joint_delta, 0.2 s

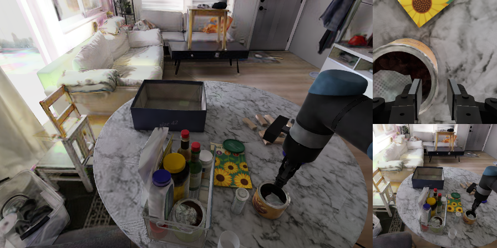R joints -201 -90 133 -133 -90 -30, 413 -17 93, 0 0 -100, 16 -99 0, 25. Camera 349 394 518, 60 -51 -62, -63 -78 3

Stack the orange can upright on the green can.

R498521511469500497501
